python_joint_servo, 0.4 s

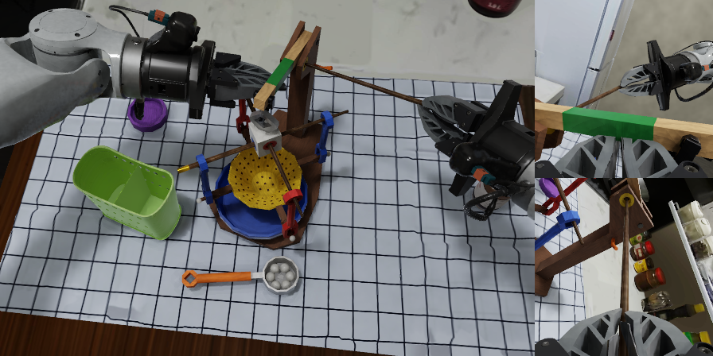R joints -38 4 22 -127 20 -3 7, 451 -196 273, 73 58 -35, 54 -18 82, 5. L joints -2 -40 20 -85 -97 1 -55, 452 7 295, 0 -99 -12, -94 -4 33, 0. Camera 88 -12 806, 42 3 -91, 8 -100 0
right.servo_j([-0.659, 0.073, 0.387, -2.210, 0.349, -0.045, 0.120])
right.gripper.move(0.005)
left.servo_j([-0.035, -0.692, 0.351, -1.481, -1.695, 0.013, -0.962])
left.gripper.move(0.000)

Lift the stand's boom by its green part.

right.servo_j([-0.655, 0.031, 0.395, -2.214, 0.343, -0.001, 0.124])
right.gripper.move(0.000)
